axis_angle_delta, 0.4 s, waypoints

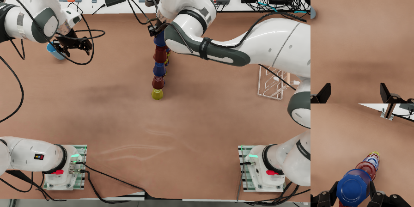R 525 10 358, 31 14 -94, 36 -93 -2, 57. L 455 397 299, 0 1 -100, 10 -100 -1, 88. Camera -52 24 1048, 33 2 -94, 0 -100 -2

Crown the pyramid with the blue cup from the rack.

right position: -0.4 -0.3 -0.3; rotation: 0.94 -0.26 -0.20 0.7; gripper: 1.8
left position: 0.0 0.0 0.0
